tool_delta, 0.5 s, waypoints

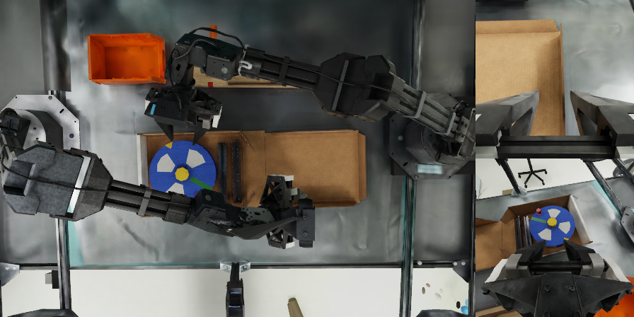R -110 773 23, -15 65 -75, -98 1 20, 44. L 154 789 -132, 71 71 4, 2 3 -100, 32. Camera 864, 1 100 -3, 100 -1 0

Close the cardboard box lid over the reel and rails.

R500500500500500500501 L519508497499506497498
